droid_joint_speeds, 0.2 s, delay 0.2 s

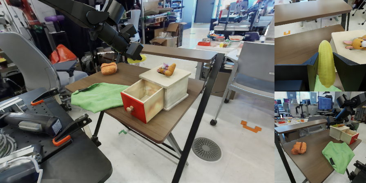R joints 0 128 96 -12 8 6, 594 -28 163, 71 -15 -69, -19 -98 2, 27. Camera 211 -459 341, 55 65 -52, 73 -68 -8

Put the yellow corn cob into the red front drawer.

[-0.33, 0.05, 0.36, -0.88, -0.18, -0.27, 0.81]
